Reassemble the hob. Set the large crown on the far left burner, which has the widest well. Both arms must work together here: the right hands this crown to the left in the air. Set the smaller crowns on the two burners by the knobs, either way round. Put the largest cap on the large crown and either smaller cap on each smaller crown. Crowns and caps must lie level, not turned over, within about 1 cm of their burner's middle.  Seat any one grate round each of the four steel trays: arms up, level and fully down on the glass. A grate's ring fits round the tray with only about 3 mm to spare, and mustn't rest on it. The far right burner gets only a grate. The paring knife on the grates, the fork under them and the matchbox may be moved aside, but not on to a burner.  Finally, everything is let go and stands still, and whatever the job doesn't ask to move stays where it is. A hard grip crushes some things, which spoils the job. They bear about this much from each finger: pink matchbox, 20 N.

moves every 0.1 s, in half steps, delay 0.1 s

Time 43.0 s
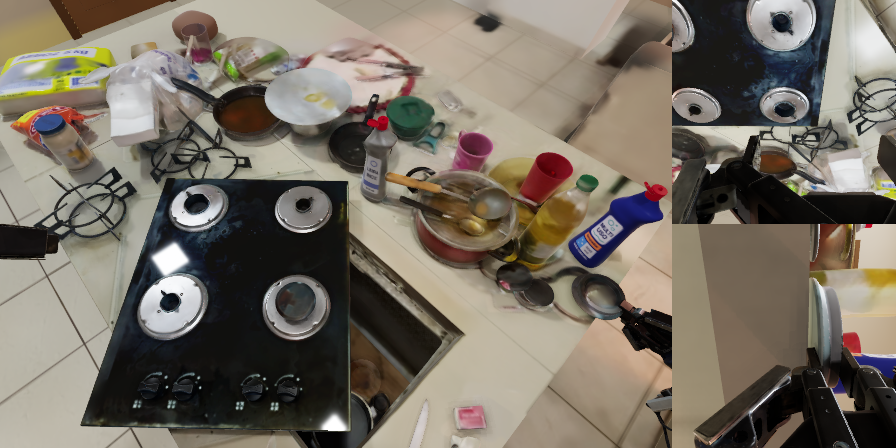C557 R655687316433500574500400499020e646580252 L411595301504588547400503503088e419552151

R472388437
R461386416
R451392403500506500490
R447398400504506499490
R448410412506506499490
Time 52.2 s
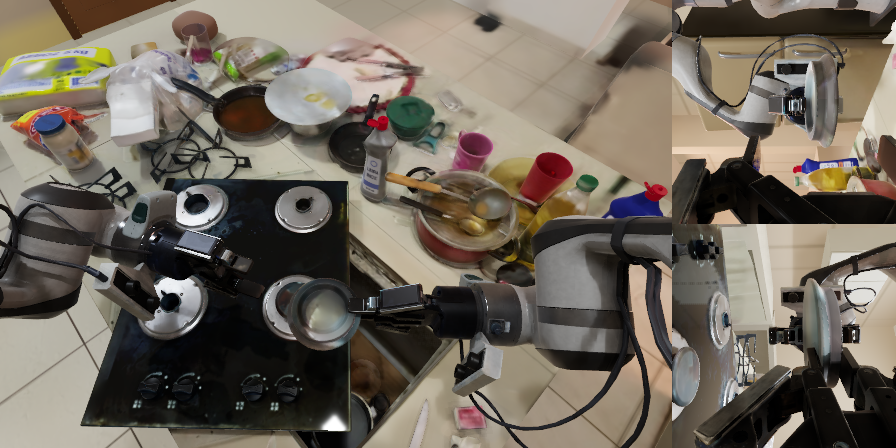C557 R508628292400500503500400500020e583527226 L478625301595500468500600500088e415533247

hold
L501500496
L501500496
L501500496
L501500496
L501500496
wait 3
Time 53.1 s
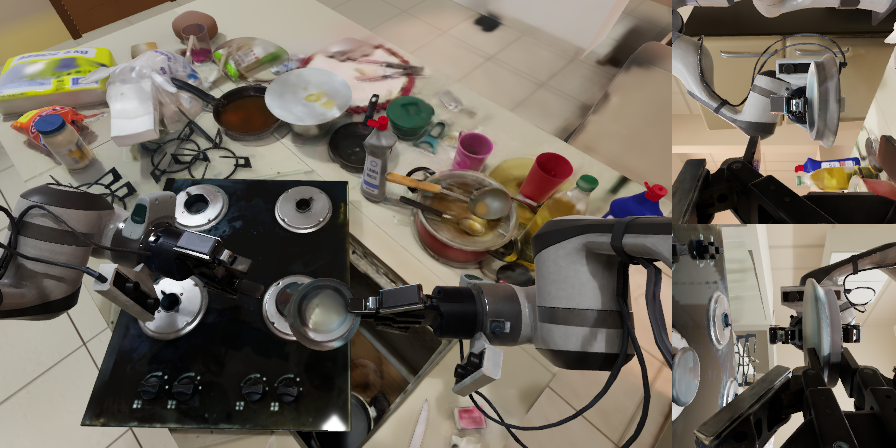C557 R508628292400500503500400500020e583527226 L478624300595499469501600499088e415533247

hold
hold
hold
hold
L515516492500500500469
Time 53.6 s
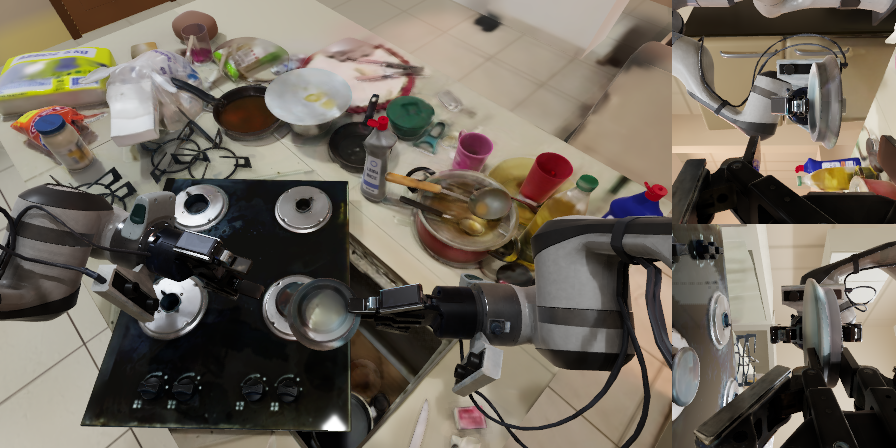C557 R508628292400500503500400500020e583527226 L478624300595499469501600500088e416533247

L528528484500500500469
L534532482500500500470
L540528481500500500480
L538520485500502500493
L537514489500502502493
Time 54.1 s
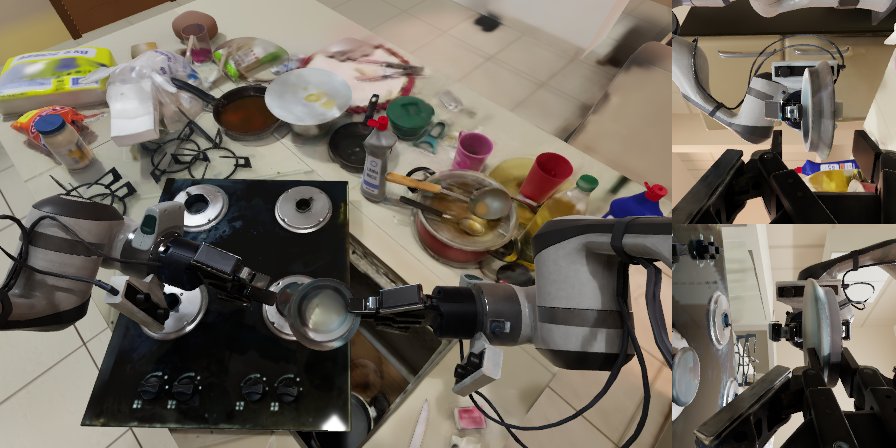C557 R508628292400500503500400500020e583527226 L483627297595499469501600499050e416533247

L533512492
L528510494
L522508495
L520506495
L521504493
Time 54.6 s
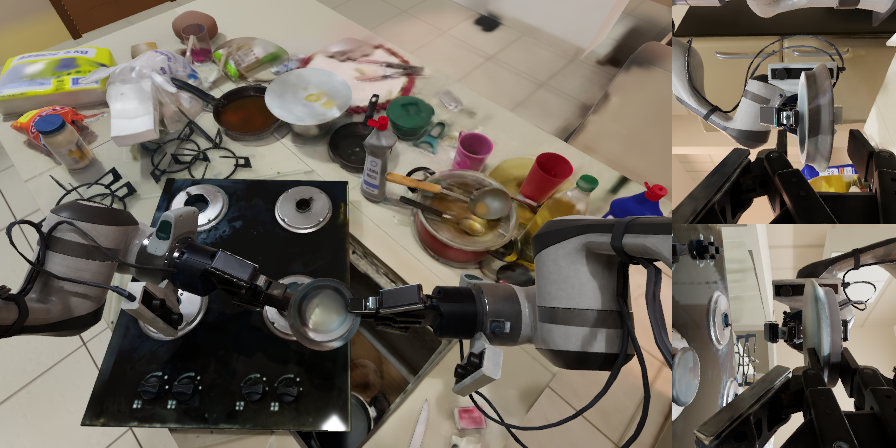C557 R508628292400500503500400500020e583527226 L487628296595499469501600499050e418533247

L523504493
L519504493
L514502496
L510502497
L506502499
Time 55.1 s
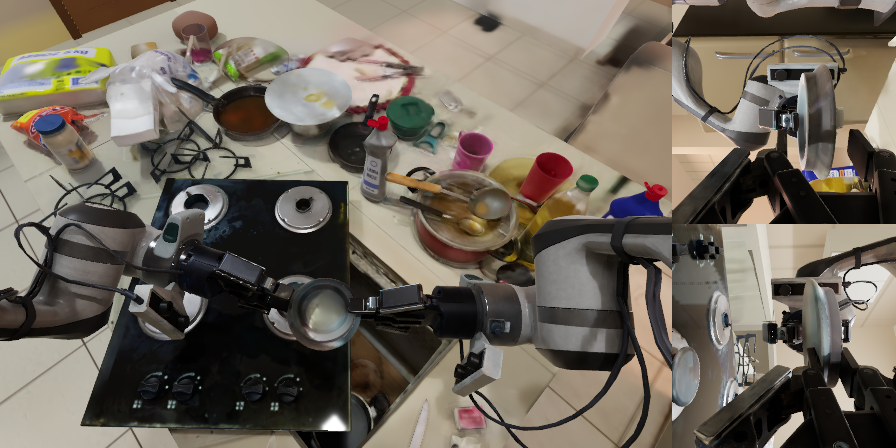C557 R508628292400500503500400500020e583527226 L489628295595499469501600499050e419533247

L506502499
L506502499
L506502499
L504502499
hold
L498500500500500500460
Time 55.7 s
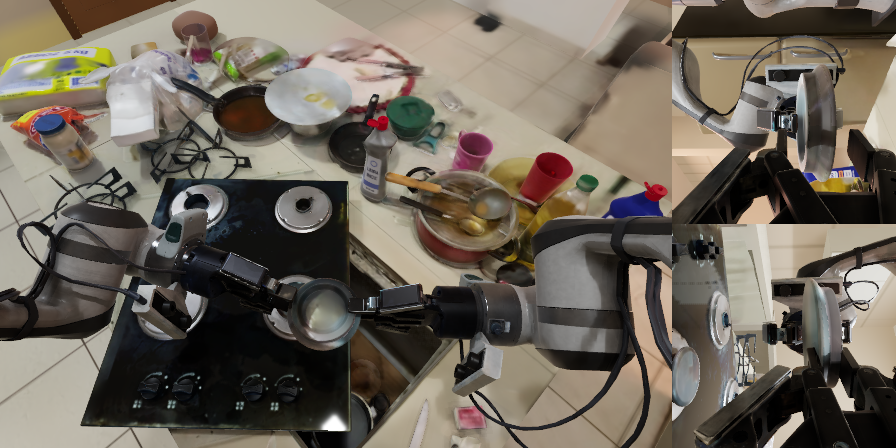C557 R508628292400500503500400500020e583527226 L490628295595500468500600500050e419533246

L498500500500500498460
L498500500500500498460
L498500500500500498468
L498498500498500498479
L498498500498500498479
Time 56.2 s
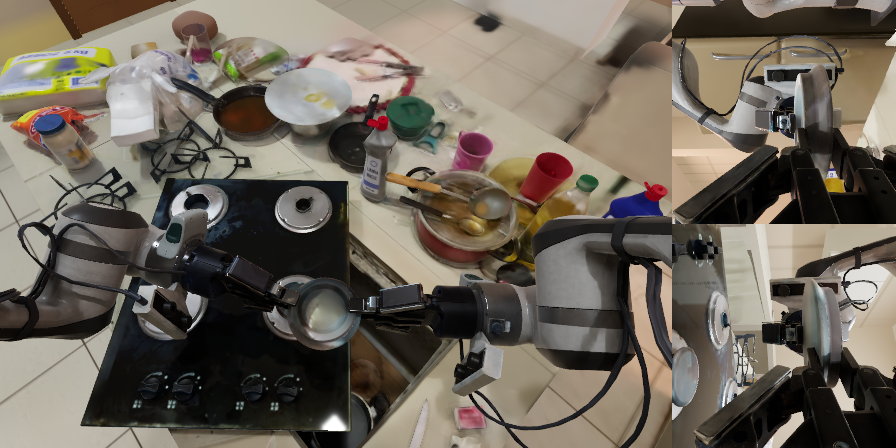C557 R508628292400499503501400500020e583527226 L490629295595500468500600500021e419533246

L498498500498500498479
hold
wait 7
R502502500500500500540
R502502500500500500540
R502502500500500500540
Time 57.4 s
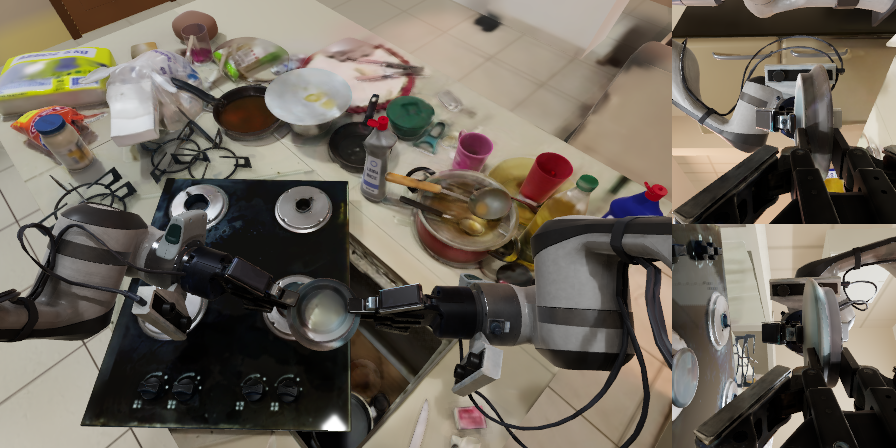C557 R508628292400499503501400500029e583527226 L490628294595499469501600499021e419533247

R502502500500500500540
R502502500500500500540 L502504504
R502502500500500500533 L502504502
R502502500500500500520 L502504502
R500502498500500500508 L502502504
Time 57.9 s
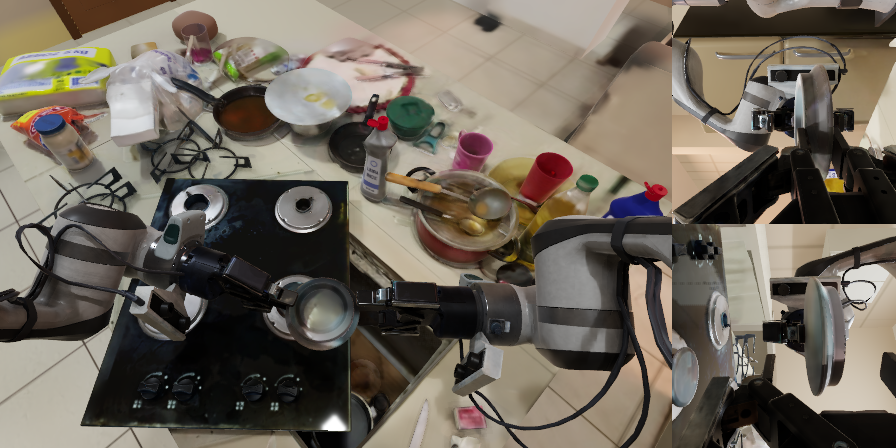C557 R508628292400499503501400500087e583527226 L489628294595498469501600499021e419533247

L502502504
L502502504
L502502504
L502502504
L502502502
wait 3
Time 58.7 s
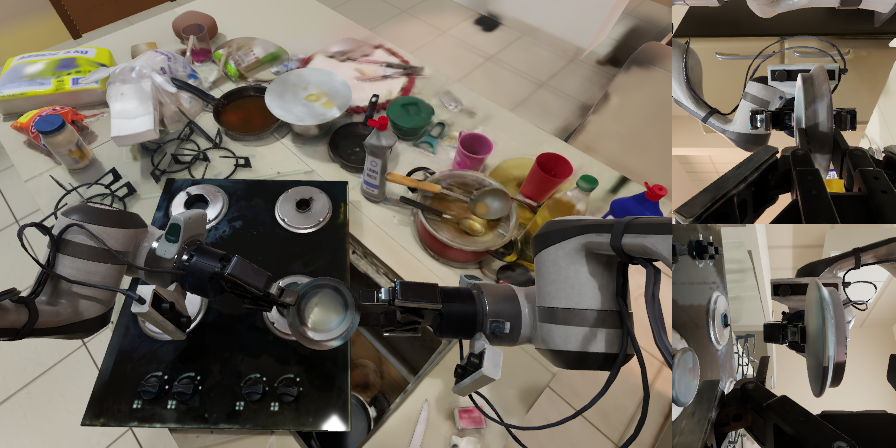C557 R508628292400499503501400500088e583527226 L490628295595499468501600499021e419533247

hold
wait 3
L490508519501496504490e496500501
L467528573502484516490e489506511
L426554649502466530490e477512525
L369574723501446542490e463522539
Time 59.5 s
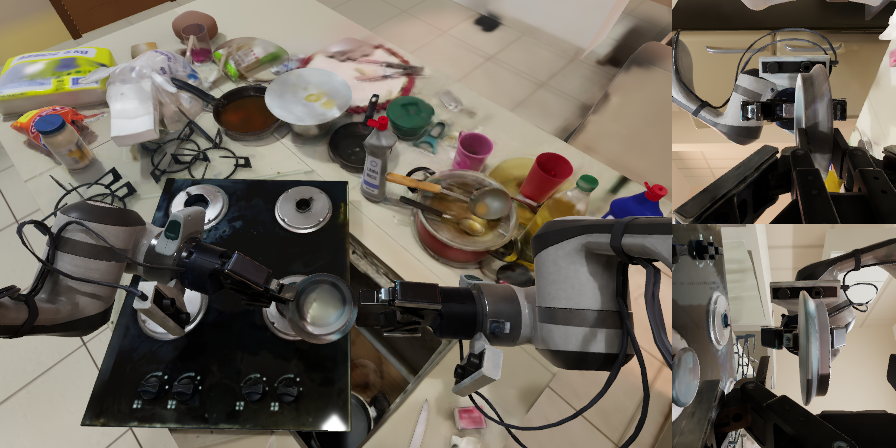C557 R508628292400499503501400500088e583527226 L487633303597507475493600500021e417534248

L388556680502458530490e468520536
L343562706500448534490e459528544
L295570726497436539490e454534548
L335556675496450531490e464526537
L297548677496444531490e456530538
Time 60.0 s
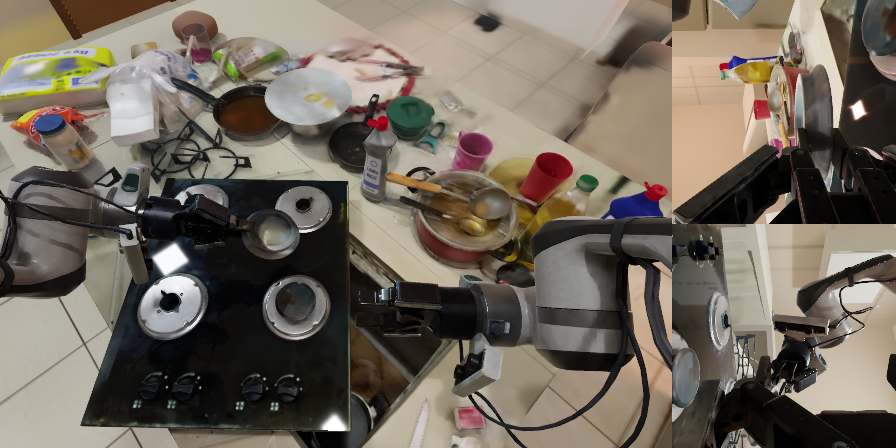C557 R508628292400499503501400500088e583527226 L456645343594533512468594492021e411537253

L276544668496440531490e454532536
L329532625497454525490e467524526
L334522606497458521490e469522522
L378516574498470514490e478518517
L422510548499480510490e487512512
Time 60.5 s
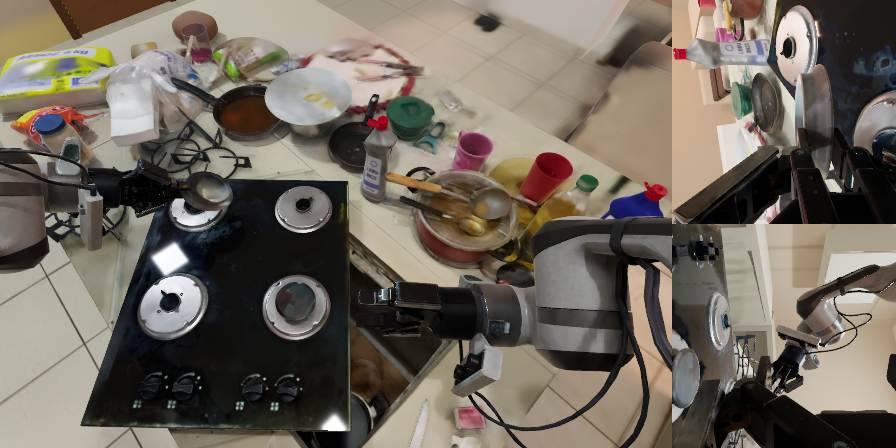C557 R508628292400499503501400500088e583527226 L422651367579548538457588477021e404541258

L461504525501490504490
L485502510
L493502505
L494500503
L494500503
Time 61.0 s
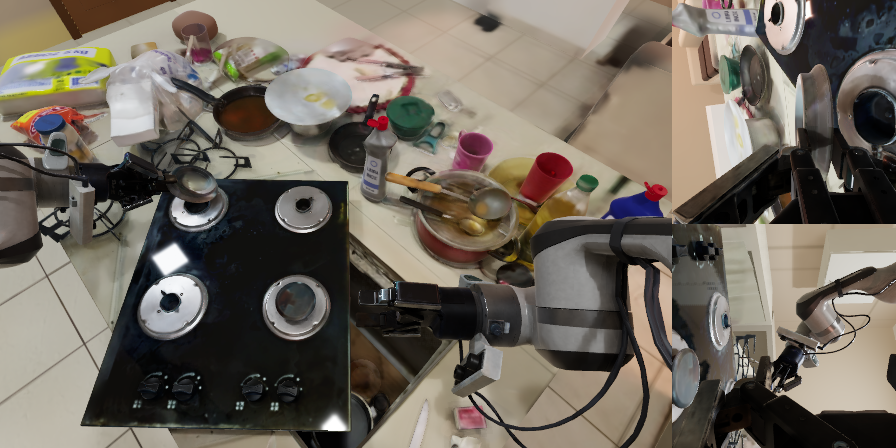C557 R508628292400499503501400500088e583527226 L417652370577549541457587475021e403542259

L494500503
L496500502
hold
hold
hold
